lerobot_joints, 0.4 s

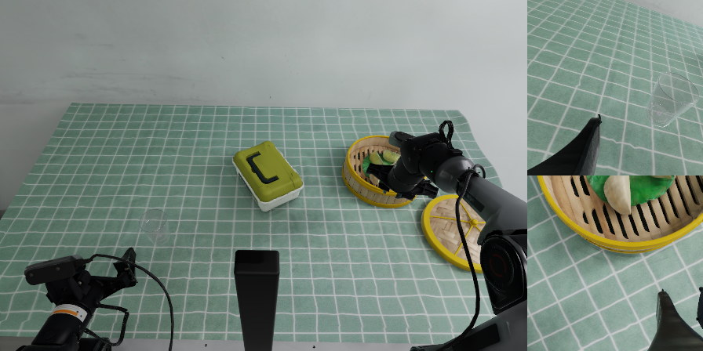R joints 5 90 -63 -11 47 38, 357 -298 130, 35 -11 -93, -43 -90 -5, 23. L joints 1 0 -1 4 27 -18, 171 307 130, 92 3 -39, 12 -97 22, 100. Camera -128 -4 739, 65 1 -76, 1 -100 1
{"right_j1.pos": 5.4, "right_j2.pos": 89.6, "right_j3.pos": -62.6, "right_j4.pos": -11.4, "right_j5.pos": 47.4, "right_j6.pos": 37.8, "right_grip.pos": 23, "left_j1.pos": 0.5, "left_j2.pos": 0.1, "left_j3.pos": -0.7, "left_j4.pos": 3.5, "left_j5.pos": 26.7, "left_j6.pos": -17.8, "left_grip.pos": 100}

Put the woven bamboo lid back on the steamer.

{"right_j1.pos": -20.8, "right_j2.pos": 87.8, "right_j3.pos": -59.7, "right_j4.pos": -2.9, "right_j5.pos": 43.3, "right_j6.pos": 11.3, "right_grip.pos": 32, "left_j1.pos": 0.5, "left_j2.pos": 0.1, "left_j3.pos": -0.7, "left_j4.pos": 3.5, "left_j5.pos": 26.7, "left_j6.pos": -17.8, "left_grip.pos": 100}
